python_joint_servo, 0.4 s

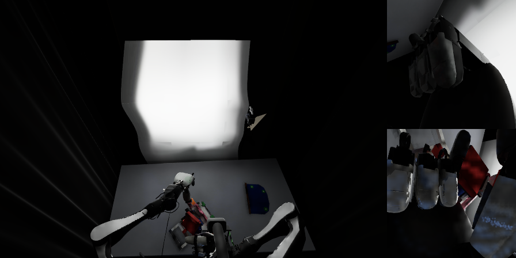R joints -47 -77 16 93 62 -25, 197 89 189, 42 88 20, -34 -4 94, 34, tips 30 106 76, 33 45 81, 25 75 10, 40 75 -2, 55 74 -17. L joints 11 -58 47 -116 -34 164, 437 67 188, -14 -71 -69, 98 -19 -1, 83, tips 29 -130 72, 32 -21 77, 16 -73 11, 31 -72 -3, 44 -72 -18. Camera -56 55 1193, 70 -2 -71, -4 -100 -2
right.servo_j([-0.817, -1.335, 0.277, 1.631, 1.075, -0.443])
right.gripper.move(0.034)
right.move_thumb(0.030, 0.106, 0.076)
right.move_index(0.033, 0.045, 0.081)
right.move_middle(0.025, 0.075, 0.010)
right.move_ring(0.040, 0.075, -0.002)
right.move_little(0.055, 0.074, -0.017)
left.servo_j([0.197, -1.016, 0.824, -2.027, -0.598, 2.854])
left.gripper.move(0.083)
left.move_thumb(0.029, -0.130, 0.072)
left.move_index(0.032, -0.021, 0.077)
left.move_middle(0.016, -0.073, 0.011)
left.move_ring(0.031, -0.072, -0.003)
left.move_little(0.044, -0.072, -0.018)

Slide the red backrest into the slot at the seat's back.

right.servo_j([-0.982, -1.414, 0.321, 1.478, 1.106, -0.114])
right.gripper.move(0.032)
left.servo_j([0.197, -1.016, 0.824, -2.029, -0.596, 2.850])
left.gripper.move(0.089)
left.move_thumb(0.029, -0.129, 0.072)
left.move_ring(0.030, -0.072, -0.004)
